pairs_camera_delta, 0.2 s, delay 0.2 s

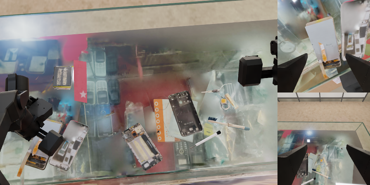R 305 -83 724, -10 -44 89, 99 -10 6, 86. L -297 136 896, 1 45 89, 86 46 -24, 83. Camera 920, 0 -42 -91

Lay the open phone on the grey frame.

R: position x=+0 y=+0 z=+0 | L: position x=+11 y=-6 z=+1 rotation rx=+0.2 ry=+1.8 rz=+4.5 grip=-1
